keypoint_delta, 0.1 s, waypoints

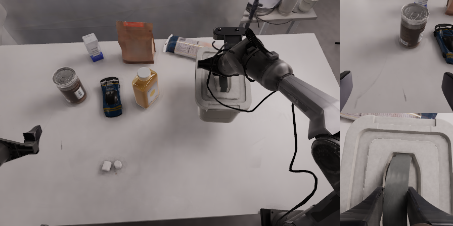R 159 569 457, 1 86 51, 100 1 -3, 24. L -380 536 234, -3 57 82, 100 1 3, 98. Camera 739, 0 88 47, 100 0 0

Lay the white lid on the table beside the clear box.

R500500500525501498477501500 L501501501508498499499500500
